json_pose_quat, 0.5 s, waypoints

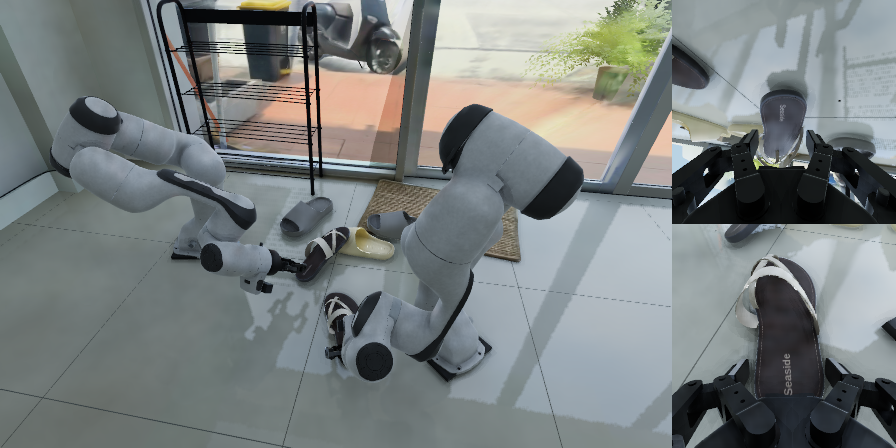R -179 -235 19, 52 38 -76, 59 -81 0, 85. L -31 40 82, 77 -18 -61, 10 98 -17, 56. Camera -754 -495 894, 71 38 -59, 48 -88 0
{"right": {"position": [-0.179, -0.235, 0.019], "rotation": [0.107, -0.893, -0.290, -0.326], "gripper": 0.085}, "left": {"position": [-0.031, 0.040, 0.082], "rotation": [0.432, 0.008, 0.896, -0.099], "gripper": 0.056}}

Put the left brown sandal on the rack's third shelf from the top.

{"right": {"rotation": [0.106, -0.894, -0.290, -0.326]}, "left": {"position": [-0.033, 0.033, 0.035], "rotation": [0.454, -0.007, 0.879, -0.148], "gripper": 0.085}}
